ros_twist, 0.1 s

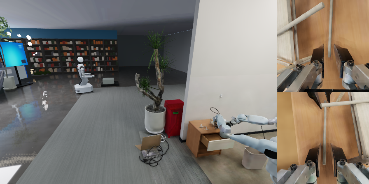R 700 -7 387, 37 57 -74, 93 -22 30, 17. L 720 77 389, 43 -36 -83, -83 20 -51, 16. Camera -629 1500 1481, 93 -20 -32, -22 -98 0

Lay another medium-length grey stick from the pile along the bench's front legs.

right_twist: {linear: {x: 0.000, y: 0.000, z: 0.000}, angular: {x: 0.00, y: 0.00, z: 0.00}}
right_gripper: {position: 0.017}
left_twist: {linear: {x: -0.002, y: -0.014, z: 0.013}, angular: {x: 0.06, y: 0.45, z: -0.20}}
left_gripper: {position: 0.016}
